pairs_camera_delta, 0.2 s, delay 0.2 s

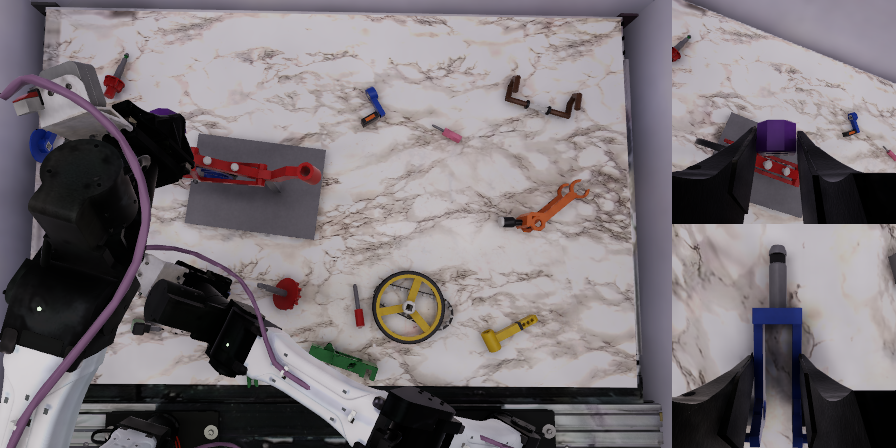R -248 114 811, -60 -23 77, 46 -88 9, 37. L -208 -121 542, -6 -86 50, 94 -22 -27, 28. Camera 853, 1 -8 -100

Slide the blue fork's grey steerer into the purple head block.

R: position x=+33 y=-3 z=-99 rotation rx=+5.0 ry=-3.6 rz=+5.3 grip=-36 | L: position x=+0 y=+0 z=+0 grip=-28
